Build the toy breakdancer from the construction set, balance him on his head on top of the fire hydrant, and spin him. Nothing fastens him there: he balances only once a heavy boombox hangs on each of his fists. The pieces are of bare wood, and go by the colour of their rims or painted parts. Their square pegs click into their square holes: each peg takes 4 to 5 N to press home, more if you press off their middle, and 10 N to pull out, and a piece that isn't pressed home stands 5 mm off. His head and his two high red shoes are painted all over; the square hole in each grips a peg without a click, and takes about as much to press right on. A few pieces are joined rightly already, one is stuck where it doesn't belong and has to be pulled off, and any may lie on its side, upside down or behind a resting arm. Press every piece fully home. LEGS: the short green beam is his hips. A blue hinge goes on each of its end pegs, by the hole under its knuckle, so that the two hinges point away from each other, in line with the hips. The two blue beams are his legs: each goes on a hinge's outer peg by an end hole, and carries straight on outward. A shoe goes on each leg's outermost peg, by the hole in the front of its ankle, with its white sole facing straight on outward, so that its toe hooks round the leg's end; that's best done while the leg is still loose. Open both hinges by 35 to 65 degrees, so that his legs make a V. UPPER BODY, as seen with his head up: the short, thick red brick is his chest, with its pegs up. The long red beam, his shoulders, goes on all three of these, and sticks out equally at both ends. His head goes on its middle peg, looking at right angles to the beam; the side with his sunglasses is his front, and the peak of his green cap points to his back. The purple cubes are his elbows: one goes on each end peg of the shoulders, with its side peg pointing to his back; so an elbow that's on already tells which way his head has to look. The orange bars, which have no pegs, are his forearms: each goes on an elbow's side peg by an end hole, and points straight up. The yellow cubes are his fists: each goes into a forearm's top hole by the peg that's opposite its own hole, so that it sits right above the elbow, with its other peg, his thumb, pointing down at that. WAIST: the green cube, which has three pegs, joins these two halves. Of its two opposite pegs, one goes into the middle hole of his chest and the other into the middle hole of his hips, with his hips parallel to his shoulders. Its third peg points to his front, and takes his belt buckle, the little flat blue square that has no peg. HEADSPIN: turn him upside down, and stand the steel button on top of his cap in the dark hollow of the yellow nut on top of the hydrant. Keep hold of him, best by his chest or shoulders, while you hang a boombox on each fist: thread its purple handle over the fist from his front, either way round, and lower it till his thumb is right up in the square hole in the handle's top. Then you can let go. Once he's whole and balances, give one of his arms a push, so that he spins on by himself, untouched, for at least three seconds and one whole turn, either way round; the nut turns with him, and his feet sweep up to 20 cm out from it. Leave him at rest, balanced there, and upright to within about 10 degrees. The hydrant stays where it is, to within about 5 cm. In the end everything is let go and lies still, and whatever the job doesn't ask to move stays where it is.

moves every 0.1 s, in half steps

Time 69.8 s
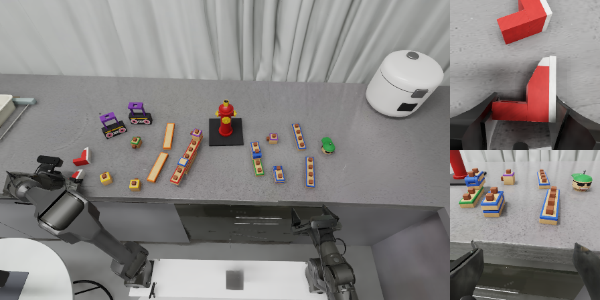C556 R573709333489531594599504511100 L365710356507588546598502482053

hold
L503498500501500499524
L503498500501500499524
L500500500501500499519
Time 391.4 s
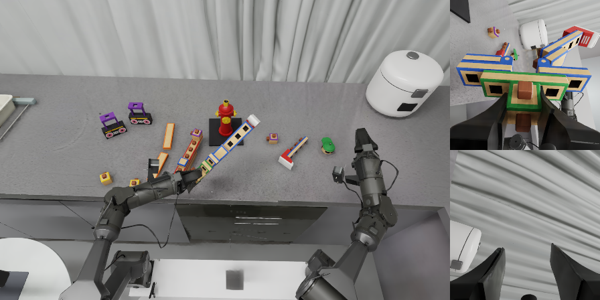C556 R602645364505486599462408489050 L482667341587520545531407482031

R601516519499532574500 L506518489498506507490
R597520515500532572500 L506518489498506507490
R592520512502530571500 L506518489498506507490
R586522509506530569500 L504518487500506506490
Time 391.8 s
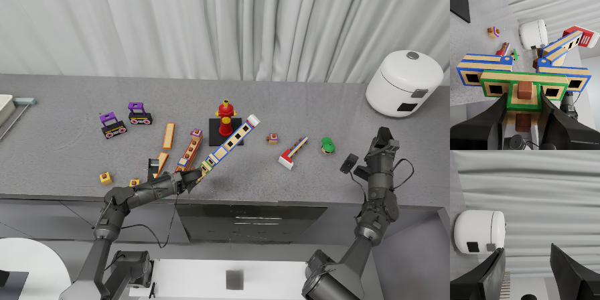C556 R617647365528491596497400491050 L482667341587520545531407482031

R581524506507528568500 L504516487500506506490
R578528503509528567500 L506518489498506507490
R574528501510528565500 L506516489498506507490
R568530498510528562500 L506516489500506506490
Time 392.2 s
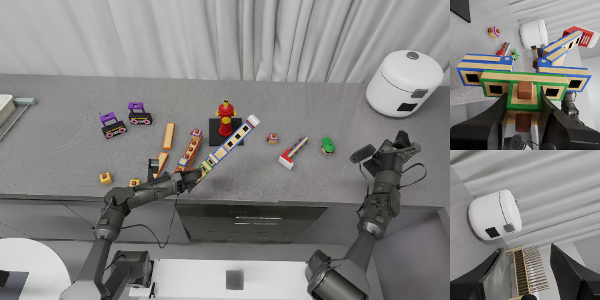C556 R629650364547498588530406483050 L482667341587520545531407482031

R564530497512528561500 L506516489500506506490
R558530494514528558500 L506516489500506506490
R555530494516528557500 L506516489500506506490
R551532492517528555500 L504516487500506506490
